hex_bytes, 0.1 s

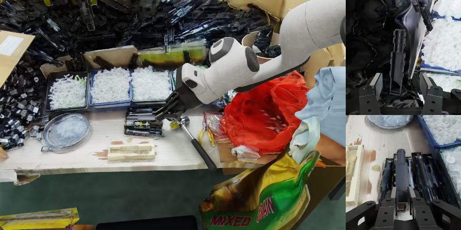R -49 661 634, -75 66 4, 5 -1 100, 14. L -277 465 872, -2 99 16, 20 17 -97, 50. Camera 727, -1 72 69, 100 2 0

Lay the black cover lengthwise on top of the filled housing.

7FA8017FC7F87FE807FFF80080080080080080069F
